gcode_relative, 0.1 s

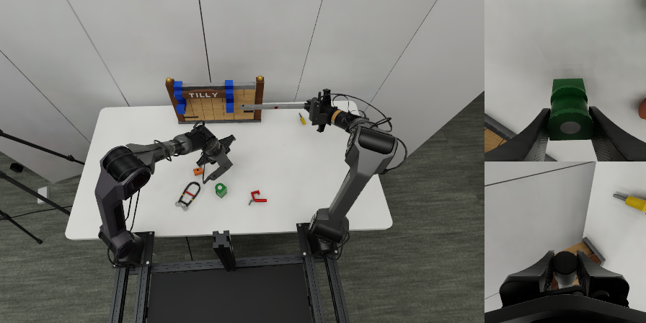R 482 -346 151, 78 47 -42, -48 1 -88, 26. L 317 11 79, 27 -16 -95, -50 82 -28, 36. Camera -171 -48 936, 47 -2 -88, -5 -100 0

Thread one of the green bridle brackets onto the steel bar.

T1 G91 G1 X0.0 Y0.0 Z0.0 A0.0 B0.0 C0.0 S0.0
T2 G91 G1 X5.2 Y-1.8 Z3.0 A-4.6 B0.3 C5.1 S32.6
